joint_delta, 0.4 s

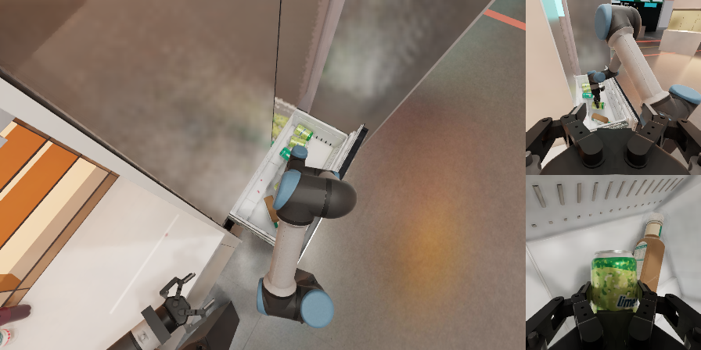R joints -218 -40 103 -126 -84 127, 474 -421 88, -29 36 -89, -16 89 42, 63. L joints -227 -135 150 -170 -117 11, 236 31 615, 22 -90 -39, -97 -24 2, 85. Camera 233 -170 1432, 27 -13 -95, -46 -89 0

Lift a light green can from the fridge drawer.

R498498500500499498485 L500500500500500500501
